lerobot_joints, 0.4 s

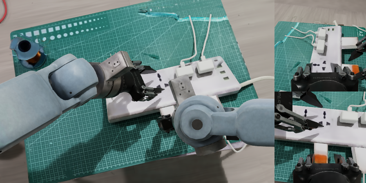R joints -16 54 -58 102 112 -19 68, 367 -76 31, 25 3 -97, 14 -99 1, 53. L joints -6 -58 76 -81 -52 15 16, 458 -53 71, 13 -63 -76, -98 -19 -1, 49. Camera 137 65 1088, 29 -6 -96, -20 -98 0
{"right_j1.pos": -15.8, "right_j2.pos": 54.4, "right_j3.pos": -58.3, "right_j4.pos": 102.5, "right_j5.pos": 111.9, "right_j6.pos": -19.1, "right_j7.pos": 68.1, "right_grip.pos": 51, "left_j1.pos": -5.5, "left_j2.pos": -58.4, "left_j3.pos": 75.7, "left_j4.pos": -80.5, "left_j5.pos": -52.4, "left_j6.pos": 15.1, "left_j7.pos": 16.3, "left_grip.pos": 47}

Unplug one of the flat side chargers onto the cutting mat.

{"right_j1.pos": -15.9, "right_j2.pos": 55.0, "right_j3.pos": -58.4, "right_j4.pos": 102.0, "right_j5.pos": 111.4, "right_j6.pos": -18.9, "right_j7.pos": 67.4, "right_grip.pos": 52, "left_j1.pos": -6.0, "left_j2.pos": -61.2, "left_j3.pos": 76.0, "left_j4.pos": -75.5, "left_j5.pos": -48.5, "left_j6.pos": 13.2, "left_j7.pos": 23.5, "left_grip.pos": 48}
